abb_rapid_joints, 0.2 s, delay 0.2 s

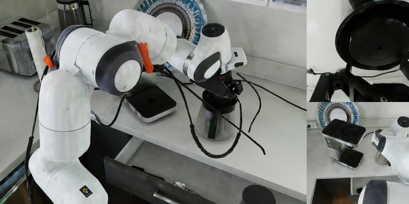R joints -48 10 -1 -117 6 153 -8, 517 456 179, 29 29 -91, -70 72 1, 86. Camera 193 -501 909, 4 78 -63, 100 -5 0
MoveAbsJ [-48.0,10.2,-0.8,-116.5,5.8,152.6,-8.4], vmax, fine, tool0;
g_MoveTo 86.3;

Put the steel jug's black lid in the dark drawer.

MoveAbsJ [-48.2,9.2,-0.6,-118.5,6.6,153.8,-9.3], vmax, fine, tool0;
g_MoveTo 86.8;
